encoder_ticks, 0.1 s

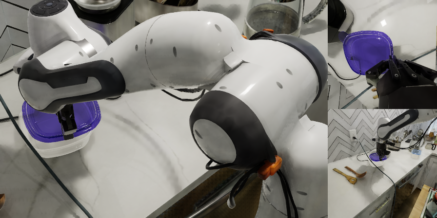R joints -3 1 3 -122 1 126 -64, 550 3 93, 0 0 -100, -88 47 0, 10. Camera -162 482 1053, 46 -51 -73, -75 -67 0
2010,2055,2086,660,2064,3477,1322,10

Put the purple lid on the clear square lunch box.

2013,2082,2088,685,2057,3472,1343,0
